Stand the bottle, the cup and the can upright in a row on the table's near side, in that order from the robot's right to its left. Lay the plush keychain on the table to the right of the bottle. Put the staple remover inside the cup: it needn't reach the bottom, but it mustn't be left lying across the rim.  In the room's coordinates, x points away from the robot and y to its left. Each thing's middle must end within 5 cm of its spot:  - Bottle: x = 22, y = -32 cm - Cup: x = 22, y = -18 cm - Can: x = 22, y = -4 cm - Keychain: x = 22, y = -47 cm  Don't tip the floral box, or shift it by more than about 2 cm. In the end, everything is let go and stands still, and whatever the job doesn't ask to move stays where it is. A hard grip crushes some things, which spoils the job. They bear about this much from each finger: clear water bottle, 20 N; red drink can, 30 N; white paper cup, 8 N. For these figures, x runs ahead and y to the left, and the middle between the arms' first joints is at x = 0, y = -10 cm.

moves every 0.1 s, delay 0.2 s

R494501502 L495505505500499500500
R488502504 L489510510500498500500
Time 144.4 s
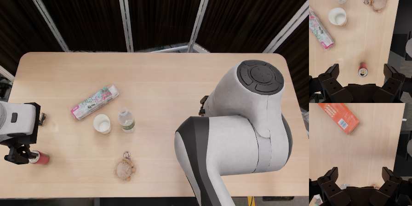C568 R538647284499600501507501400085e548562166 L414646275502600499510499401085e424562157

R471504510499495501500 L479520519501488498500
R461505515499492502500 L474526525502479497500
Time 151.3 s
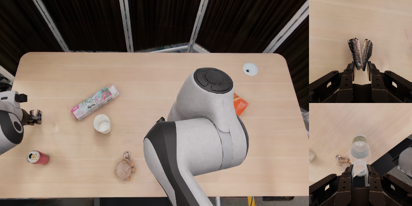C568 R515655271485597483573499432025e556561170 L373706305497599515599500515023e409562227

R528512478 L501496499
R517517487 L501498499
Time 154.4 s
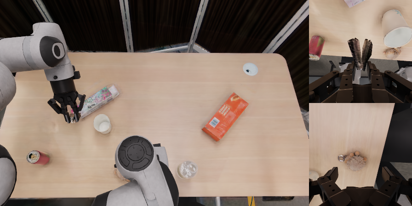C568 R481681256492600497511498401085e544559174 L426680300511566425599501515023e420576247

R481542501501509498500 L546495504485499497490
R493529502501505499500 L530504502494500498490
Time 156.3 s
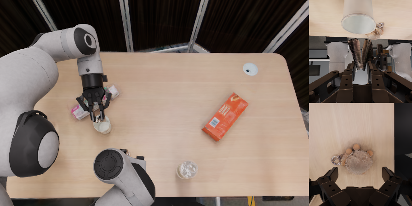C568 R470702256497600501489500401085e529555204 L447680301515540410599500516023e425594263

R500523500 L499529500
R499521501 L499521500
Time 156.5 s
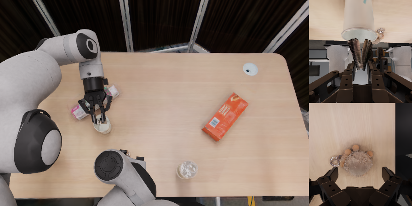C568 R470705256497600501489500401085e529556209 L447687301515540409599499516023e425597264

R499516502 L499511501
R498513501 L498509501
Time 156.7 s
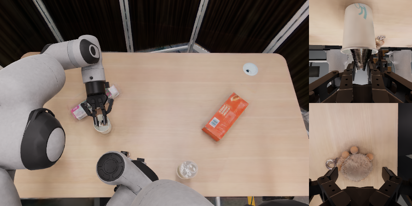C568 R471710256497600500489500401085e529557218 L447693301515540409599499516023e425600266

R498509501 L499506500
R499507501 L499504500
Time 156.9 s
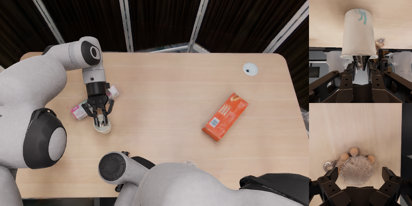C568 R471714256497600500489500401085e529559226 L447695301515540410599499516023e425602266

R499506501 L499501500501501501514
R499506501 L499500500501500501512
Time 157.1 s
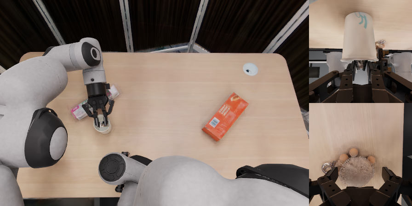C568 R470715256497600501489500401085e529560228 L447696301515540409599499516023e425602266

R499505501 L499500499500500501512
R499503501
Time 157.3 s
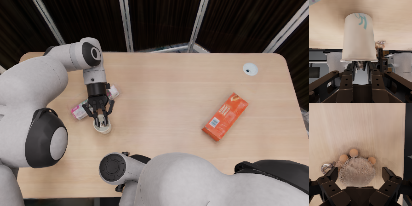C568 R470716256497600501489500401085e528560229 L447697301515540410599500516027e425602266

R499502501500500500460 L500493499
R499502500500500500460 L500486500
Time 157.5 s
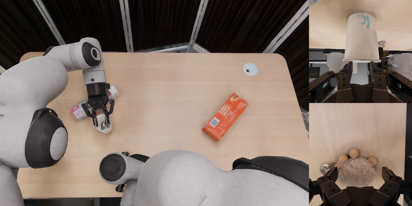C568 R470717256497600501489500401085e528561230 L447697301515540410599500516035e426602266

R499502500500500500460 L489477494502501500540
R500502501499500500462 L477473488505501500540
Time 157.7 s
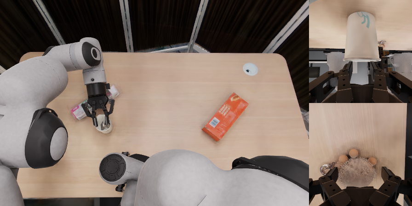C568 R470717256497600501489500401078e528561230 L447695301514540410599500516035e426601266

R499501501499500500471 L457481476515504500540
R500501500499500500478 L445491470523507500537
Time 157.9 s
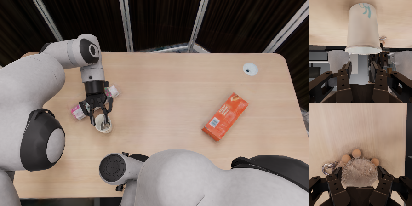C568 R470717256497600501489501401061e527561230 L444690300514542410599500515043e425596263

R500501500500500500478 L440498463528509500528
R500500500500500500478 L442500463528509500520
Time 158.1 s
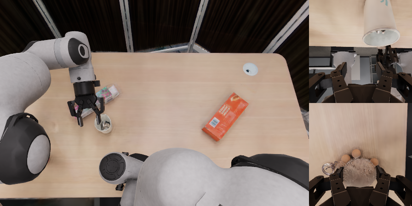C568 R470717256497600500488500401057e527561231 L435687296511553416599498511061e423584255

L441502467529509500511
L441501467528509500500
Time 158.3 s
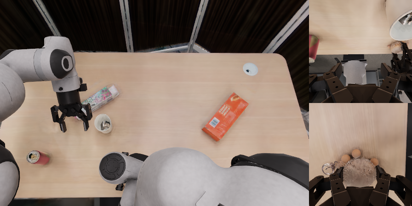C568 R470717256497600500489500401057e527561231 L422686289506569427600496504079e421570241

L441501467529509500500
L442501467529509500500
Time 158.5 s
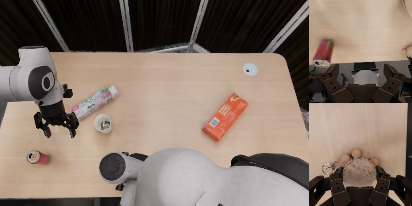C568 R470717256497600500488500401057e527561231 L410686283501582443600496497085e419561224

L449506470522507500500
L456511474514505500500
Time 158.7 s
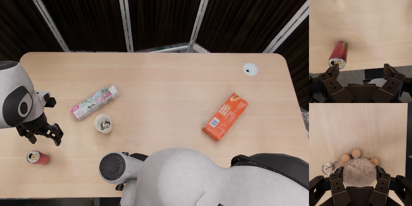C568 R470717256497600500488500401057e527561231 L398685277498592461599497490085e417556207

L474516489506503500500
L488517497503501500500
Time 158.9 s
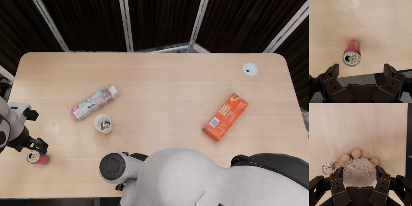C568 R470717256497600500488500401057e527561231 L388686270497597475599499486085e417554195

L499510500
L499504501
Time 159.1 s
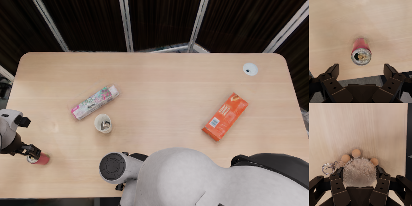C568 R470717256497600500488500401057e527561231 L383690268497598479599499484085e416554194

hold
hold
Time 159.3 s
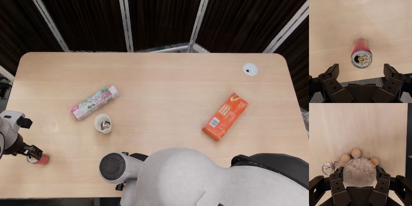C568 R470717256497600500488500401057e527561231 L383692268497598479599499484085e415554196

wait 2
R500498500 L501510499500500501491
R500496500 L501520498500500501491
R500491500 L501532499500500500494
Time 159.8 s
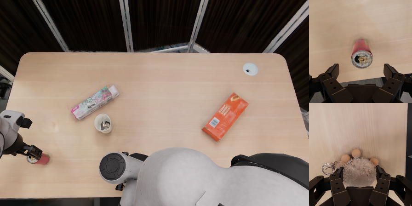C568 R470717256497600500488500401057e528561231 L383692268497598479599500484083e415554196

R501488500 L500534501
R501482500 L500525502
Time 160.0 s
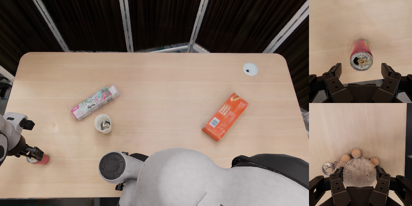C568 R470716256497600500488499401057e528561230 L383697268497598479599500484076e415554200

R501478500 L500516502
R501476500 L500508502
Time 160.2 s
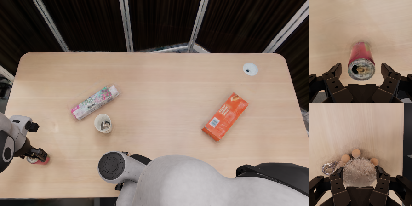C568 R470714256497600500488499401057e529559226 L383703267497598479599500484076e413555206

R501478499 L500506501
R500485499 L500504501500500500472
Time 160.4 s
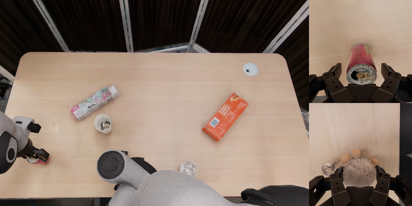C568 R470709256497600500488499401057e529557218 L383706268497598479599500484076e413556209

R500490501 L500502501500500500472
R500496502 L500501501500500500476
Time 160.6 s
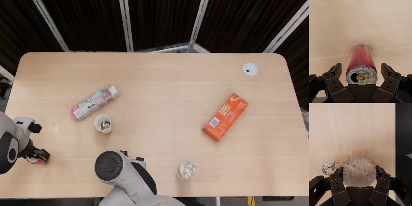C568 R470705256497600500489500401057e528556208 L383707268497598479599500484074e413556210

R500497502 L500501501500500500486
L500501501500500500495
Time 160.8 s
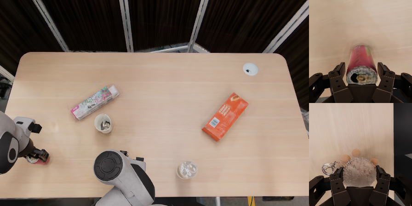C568 R470704256497600500489499401057e528556205 L383707268497598479599500484057e413556210

hold
hold
